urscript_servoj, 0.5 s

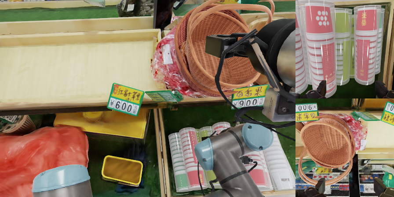R joints 92 -110 63 -101 -92 1, 395 -165 807, 85 0 -53, 0 100 0, 88. L joints 17 -69 75 -104 -70 -69, 406 -279 295, 36 -2 -93, 5 100 0, 88. Camera 94 21 1046, 59 -3 -81, -6 -100 0
servoj([1.6125, -1.9197, 1.0972, -1.7585, -1.6081, 0.0236]) # right
rq_move(0) # right
servoj([0.2909, -1.1977, 1.3087, -1.8091, -1.2276, -1.2080]) # left
rq_move(0) # left

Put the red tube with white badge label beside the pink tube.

servoj([0.2468, -1.0099, 1.1489, -1.8189, -1.2403, -1.2517]) # left
